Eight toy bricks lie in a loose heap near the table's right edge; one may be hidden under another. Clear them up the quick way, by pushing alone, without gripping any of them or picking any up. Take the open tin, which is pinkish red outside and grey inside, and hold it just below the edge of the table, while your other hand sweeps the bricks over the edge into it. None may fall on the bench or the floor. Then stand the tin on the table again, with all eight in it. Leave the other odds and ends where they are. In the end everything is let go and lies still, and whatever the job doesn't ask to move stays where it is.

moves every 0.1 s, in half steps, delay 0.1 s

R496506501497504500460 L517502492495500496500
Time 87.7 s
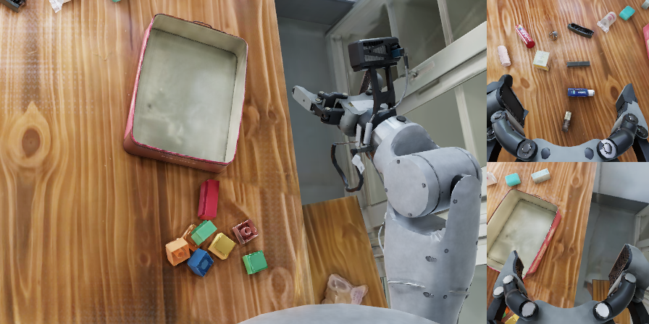C562 R594661341478561576596500527121e628655223 L457659327513562577599498485121e485651212

R490510500496506501460 L535504486490502493500
R471522502493514500460 L575504470478504484500
R464534505487522500460 L604508458470504477500e489498486
R445544504483524501472 L624504455468506474500e469494479
R442544506483526501487 L624512445463508478500
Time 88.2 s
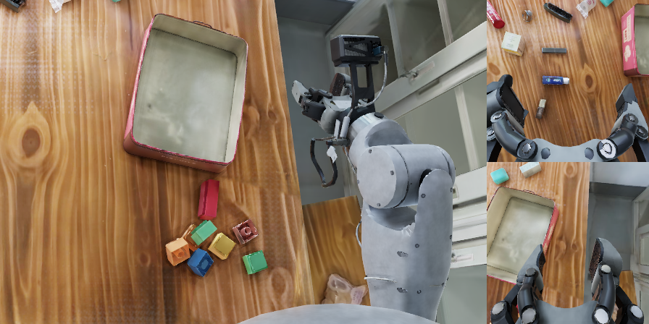C562 R591668342490567573599500513058e622656226 L474661320524573565597481486121e483650211

R436546506484526502500 L627510446465510477500
R438546505483528501500 L625514443463510478500e376454492
R442544504483526501500 L622516442460510478500e395456514
R446538506484522502500 L619514445463510478500
R461526505490514503500 L621510448465508477500
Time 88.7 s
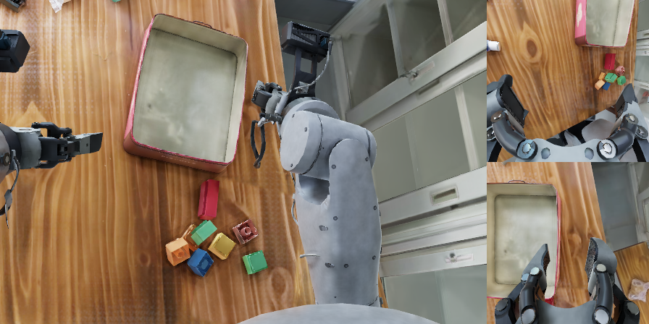C562 R579680344508578562599500487051e606656233 L507663305545582536588454493121e462643210

R472514503494508502500 L626510447463508475500e478488544
R487504503 L620510449465508477500e492494546
R492500503 L614510451466508478500
R497498502 L585506466475506484500
L556502478485504487500
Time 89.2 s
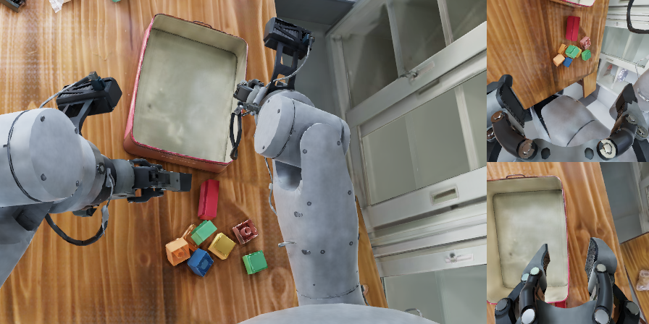C562 R575683345511580558598500482051e601654236 L537665291564577507577436506121e460642219

L526502491492502493500e491494512
L509502496e483490508
L497502502
hold
hold
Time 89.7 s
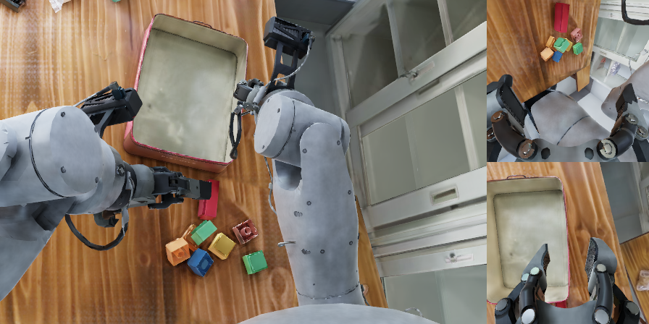C562 R575683345511580559598500482051e601654236 L542665289567574502574433508121e461642221

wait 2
R500514503
R498526504500496500500
R498552504499494498500
R502570506499494498500
R504578499
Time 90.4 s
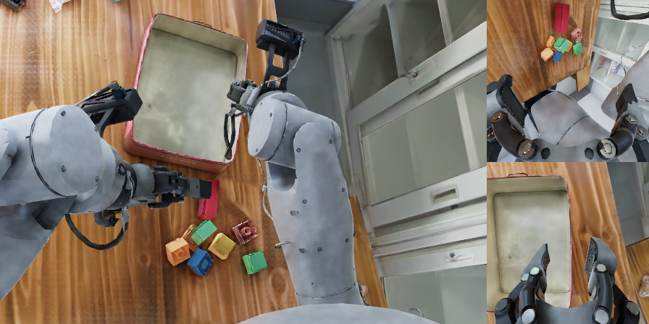C562 R573689347509579560599500485051e601654235 L542665289567574502574433508121e461642221

R508572497
R506558495
R505546494e514502499
R506526495499500498460e514502502
R506510498499498498460
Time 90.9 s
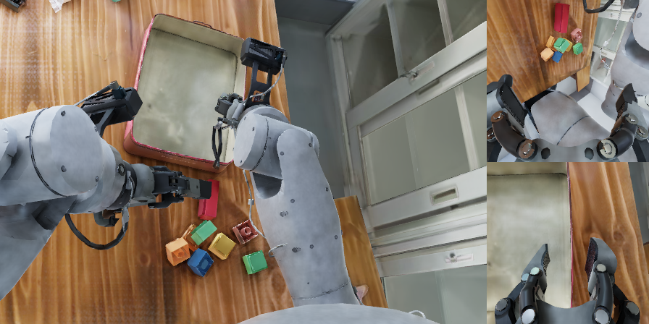C562 R573702347509580559599500485045e603655234 L542665289567574502574433508121e461642221

R502502499500500500461
R502502499500500500480
R502502499500500500495
hold
hold
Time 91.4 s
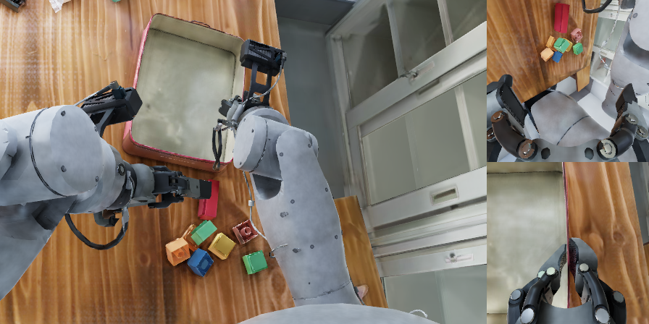C562 R574703347509580559599500486003e604655235 L542665289567574502574433508121e461642221

hold
R502492499
R502482499
R501456502
R498434504
R496420508
R496418508
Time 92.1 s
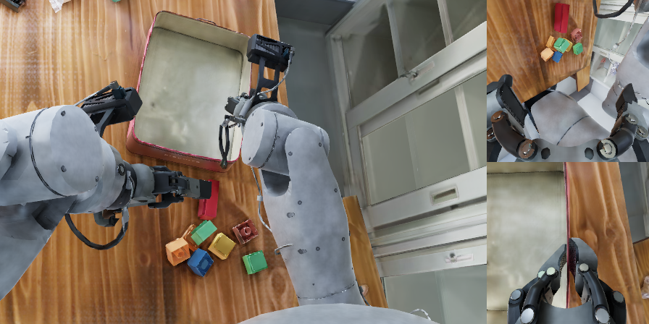C562 R574695345509581558599499486003e604655235 L542665289567574502574433508121e461642221

R496438508
R497456510
R498478507
R498486507
R498492504
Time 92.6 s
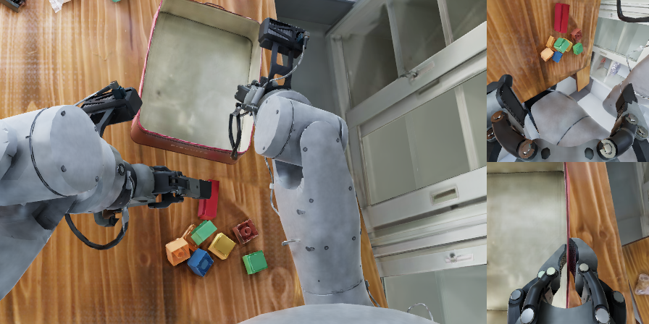C562 R574685346509581558599499486003e604655237 L542665289567574502574433508121e461642221

R498492504
R498492504
R498492504
R498494504
R498496504
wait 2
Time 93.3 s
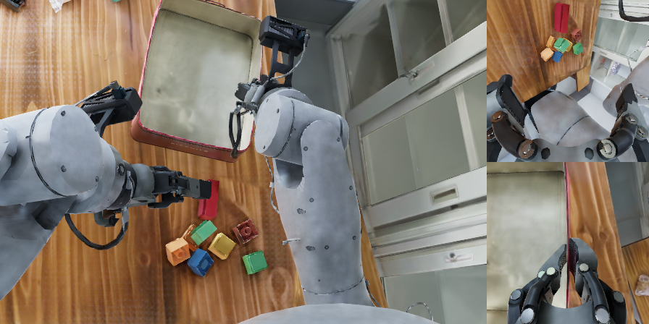C562 R574684347509580559599500486003e604655237 L542665289567574502574433508121e461642221

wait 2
R513500497
R526500495500498503498
R562502488498494504498
R592504482498492504498
R621504478501494504498
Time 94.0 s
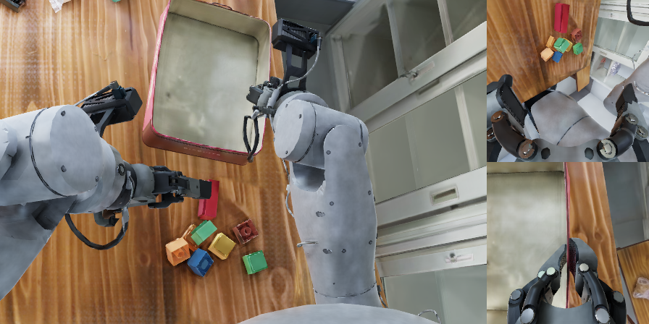C562 R580684345503581559599503490003e609655235 L542665289567574502574433508121e461642221

R633504474499492506498e568504451
R638506463499492506498e569498445
R636508457499494506498
R630512446500494503498
R626510441500496503498
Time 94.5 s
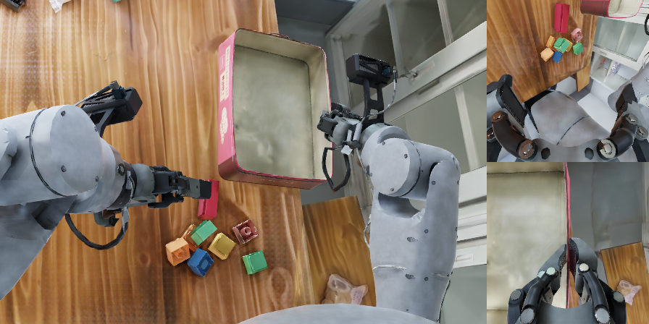C562 R609684337492580559599510500003e625655223 L542665289567574502574433508121e461642221

R619514429498496501498
R617514426498498501498
R611518415497498502498
R609518409498498501498e543460417
R604520403497496500498e537454416
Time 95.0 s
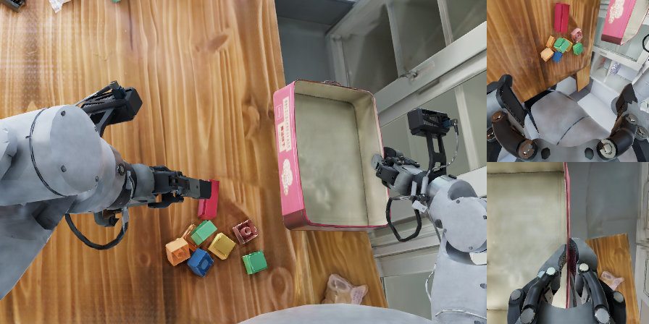C562 R635686320485579560599515505003e636650206 L542665289567574502574433508121e461642221

R605522400496496501498
R598522408496498501498
R590522414497498500498
R567536433
R553550447497500502498
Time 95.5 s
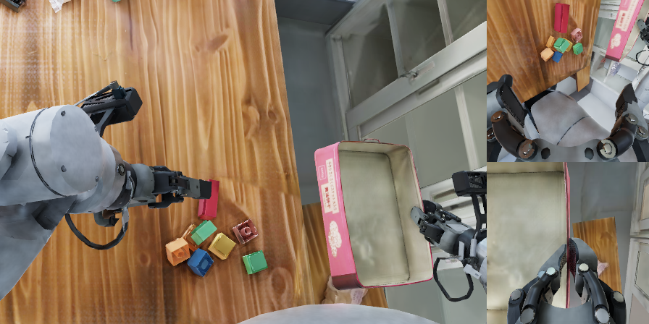C562 R657691299481579559598516510003e641641191 L542665289567574502574433508121e461642221

R526572465
R514590479
R496602491
R490604497
R483594498
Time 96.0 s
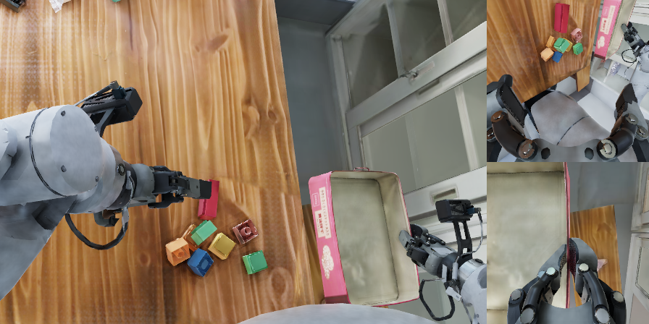C562 R662711293481579558598516510003e640642191 L542665289567574502574433508121e461642221

R480582497
R480558497e506502508
R483538498e511498502
R494518495
R498508494
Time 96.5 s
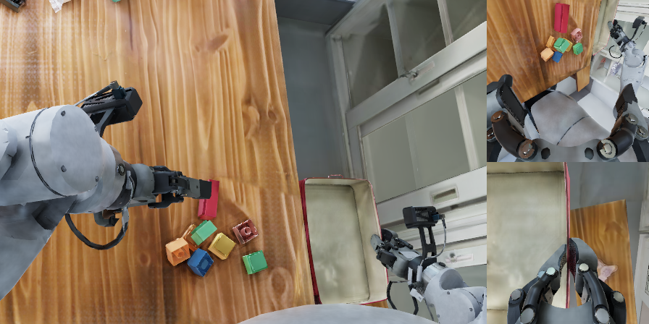C562 R658727293480579558598518509003e639644195 L542665289567574502574433508121e461642221

hold
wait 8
L504500499e499500498
L516500498504504499500e496498505
L533500497508510497500e494494515
L548500494509514496500e491490524
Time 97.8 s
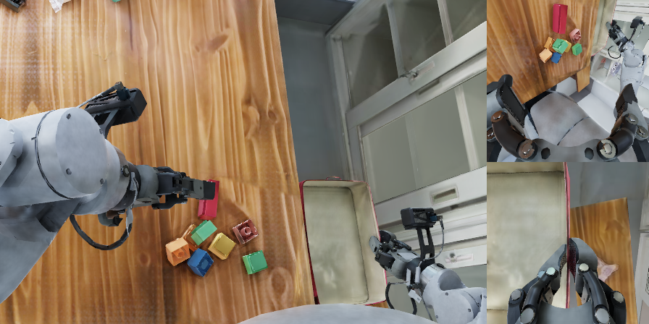C562 R658727292480579558598518510003e639644195 L545665289567574503574432506121e460642222

L558504491508516494500e487486533
L565508483508518494500e485482537
L567514476508518494500e483478541
L568520471507518492500e482474542
L562528465502514493500e480472543
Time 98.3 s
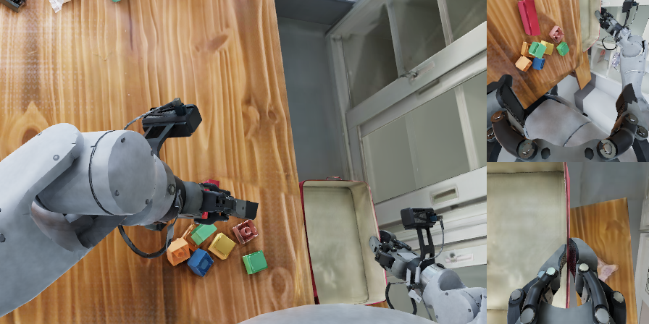C562 R658727292480579558598518510003e639644195 L561666285573569499568428491121e457638231

L552538463499510496500e478468544
L538546461498506497500e477464543
L522556463496502501500e478462540
L506564468494498505500e479462536
L491568474492492506500e480462533
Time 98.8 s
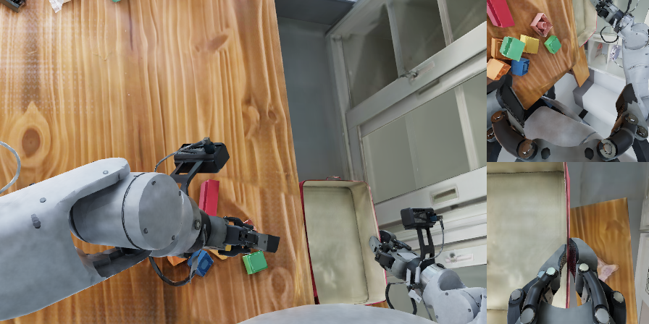C562 R658727292480579558598518510003e639644195 L572676276575565495565424489121e451630241

L477572483492488509500e479462529
L463572488491486512500e481464525
L455566494494484512500e483466521
L453560498497484512500e485470517
L456550498497488512500e490476513
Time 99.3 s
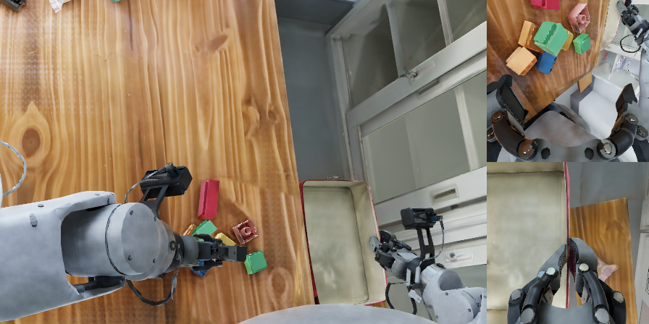C562 R658727292480579558598518510003e639644195 L565693274571571500571429503121e447621247

L464536499497490510500e492482509
L477522503499494506500e496488505
L490508500e498496501
L498502501
hold
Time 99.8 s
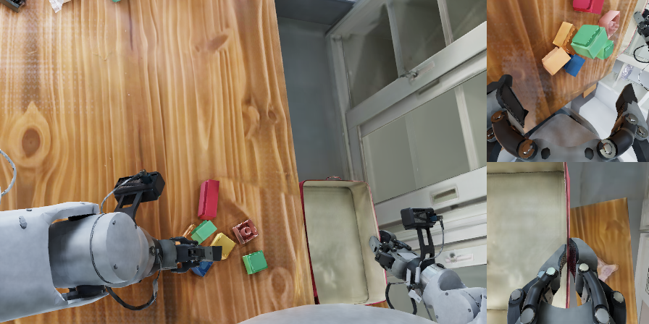C562 R658727292480579558598518510003e639644195 L558700274566575503574434508121e445618248

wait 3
L503504498
L503510498
L503512498499500498500
L502514499
L500514497
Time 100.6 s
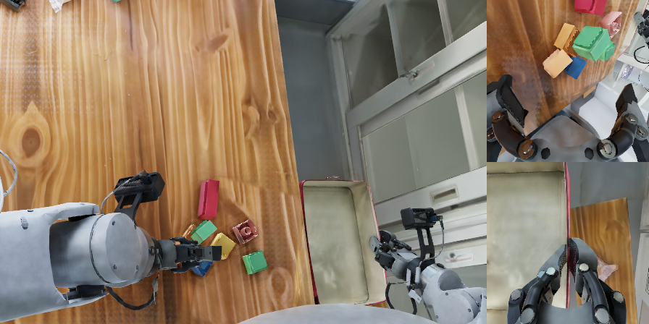C562 R658727292480579558598518510003e639644195 L559702274567574503574433509121e446618248

L500514497
L500514497
L500516497
L500500500
L500500500500500500500
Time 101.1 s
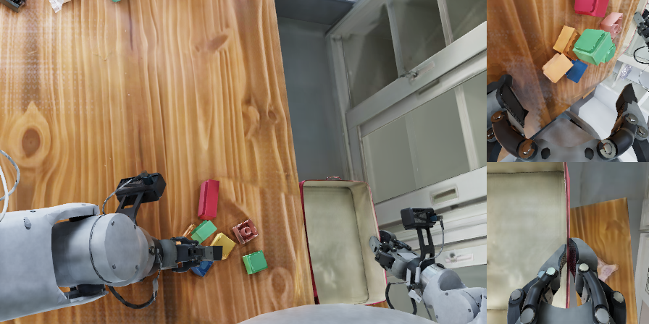C562 R658727292480579558598518510003e639644195 L560703275568573503573432508121e447619249

L500498500
hold
hold
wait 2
L512496499
L524492499
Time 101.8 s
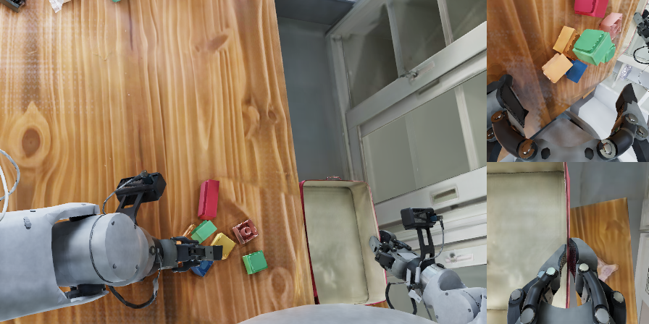C562 R658727292480579558598518510003e639644195 L560703275568574503573432508120e448620249

L556492505500500500500
L577496509498498501500
L590498509
L590498512
L588498510
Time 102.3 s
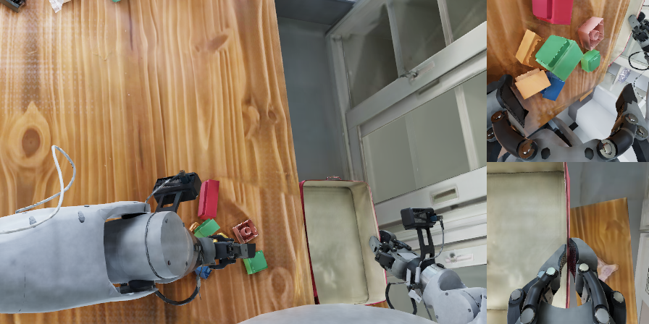C562 R658727292480579558598518510003e639644195 L575702276567575503574433509120e459626254

L590498512
L588498510
L588498510
L588498510
L588498510
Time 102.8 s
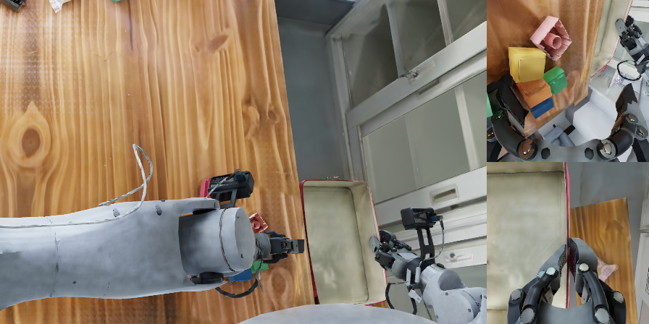C562 R658727292480579558598518510003e639644195 L597702279567574503574433509120e478631260

L588498513
L588498513
L588498510
L587500509
L587498509
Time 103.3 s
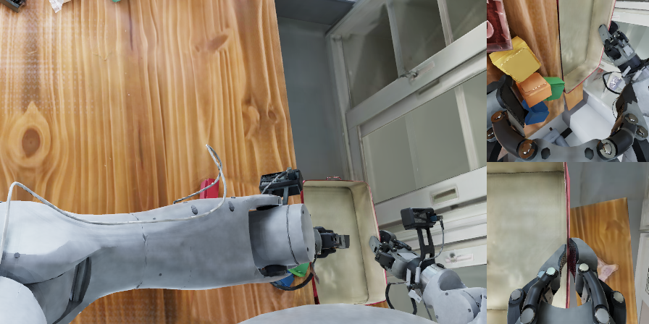C562 R658727292480579558598518510003e639644195 L619702282567574503574433509120e499632262

L586498510
L569498508
L552500506
L518488504
L497472500
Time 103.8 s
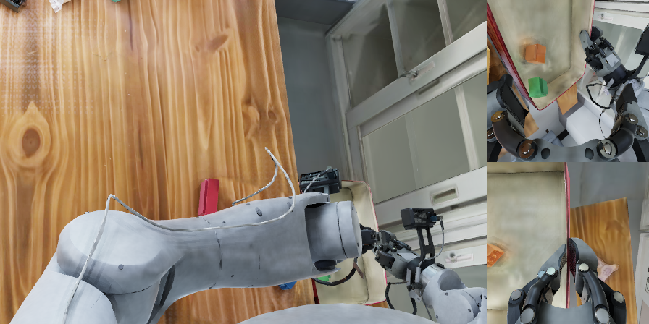C562 R658727292480579558598518510003e639644195 L635702284567574503574433509120e516630261

L471442502
L457418500
L435424507
L418440512e407480533
L395468520e393474531
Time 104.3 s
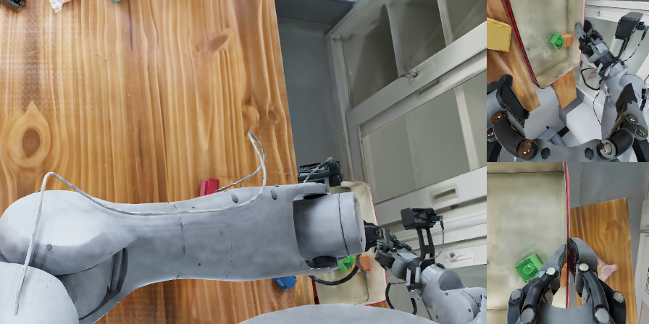C562 R658727292480579558598518510003e639644195 L625688283567574503574433510120e503629265

L384480523
L377488523
L380486524
L380486524e392450500
L378486525e395442494
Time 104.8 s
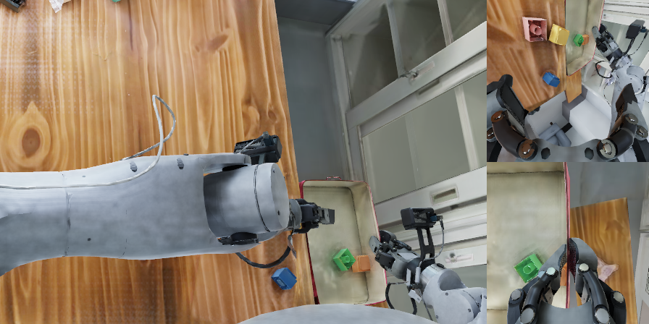C562 R658727292480579558598518510003e639644195 L595683288567574503573433509120e475622267

L383490521
L390490521
L421492515
L447496513
L478496504
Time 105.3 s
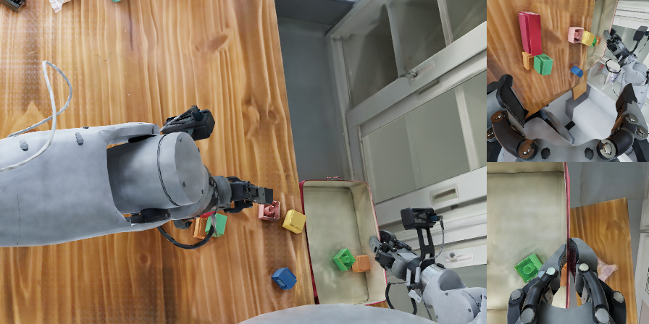C562 R658727292480579558598518510003e639644195 L570681293567574503574433509120e454611263

L492498503
hold
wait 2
R500500507 L503514510501504502500
R499500516 L506528518501506502500
R498500524500500497498 L507558532500508503500
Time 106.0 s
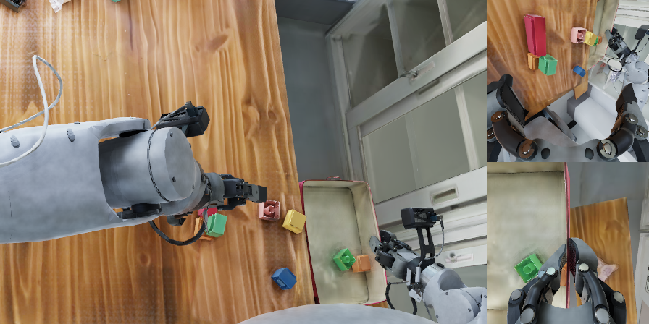C562 R658727293480579557598518509003e639644195 L569682294567574502574433508120e454610263

R495500526 L509580541498510501500
R495500516 L506586531
R498500507 L505582514
L526556498
L542532498498502501500
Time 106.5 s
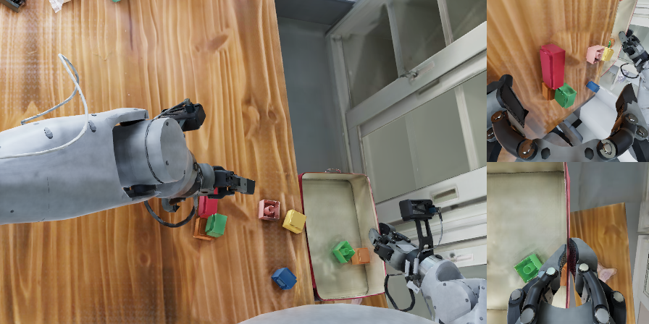C562 R658727296481579558598516510003e639645198 L572699301567575499575434504120e464615267

L567512499
L580506502500504500500
Re510494497 L590500499500506497500
Re510494497 L589498498
L588500493499506496500
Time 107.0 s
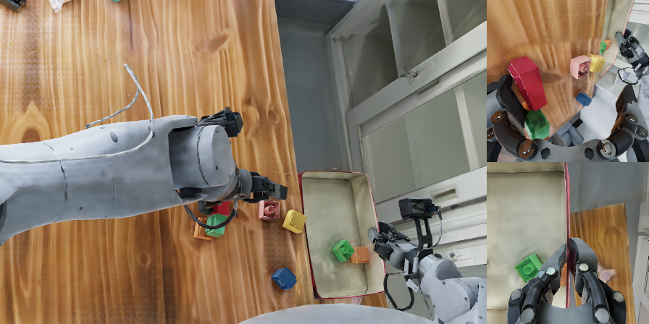C562 R658727297481579558598516509003e640645198 L589702301567575497575433501120e480619271

L590498492499508496500
L586500494499506496500
L587500492500506493500
L585500493500502493500
L586500494500500493500
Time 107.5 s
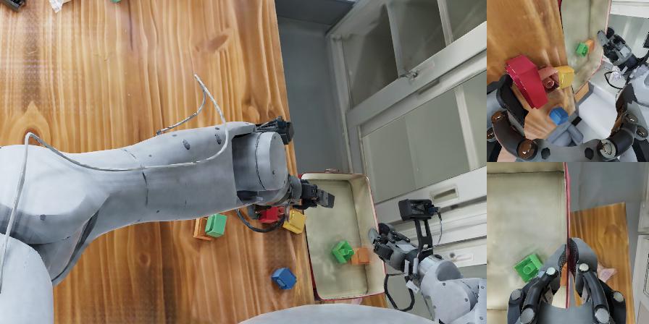C562 R658727296481580557598516510003e640645197 L612701299570571493571430497120e499621271

L588498493500500493500
L586498494500498493500
L568500496498498494500
L550502497
L516486501
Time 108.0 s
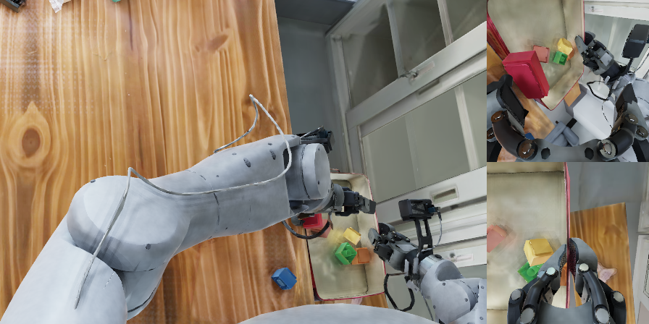C562 R658727296481580558598516510003e641645197 L631700298574567493567426498120e517622268

L495468496
L463436501
L445412497e393494534
L416424496502496499500e375498525
L398446495501492502500
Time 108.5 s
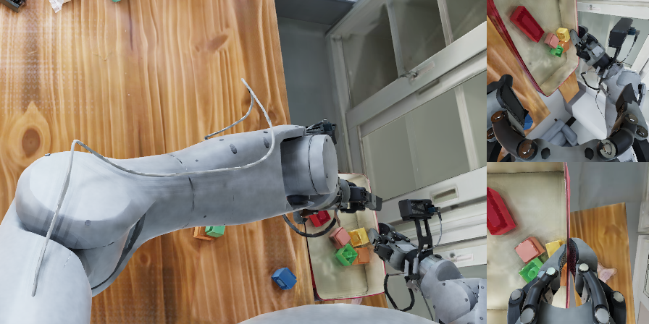C562 R658727296481580558598516510003e641645197 L624688297573568493568426498120e504620271

L376474492500492507500
L371480493499492506500
L366488492499490506500
L367488494500490507500
L372488490500490507500
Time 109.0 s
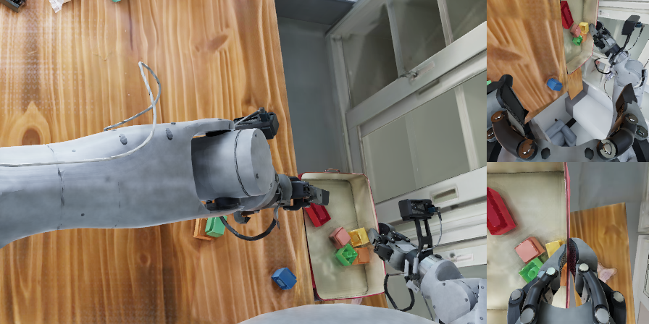C562 R658727296481580558598516510003e641645197 L593682295570572498572430504120e473618270

L377488493500490507500
L408492495499494506500
L438494497500496503500
L473496498
L490500500
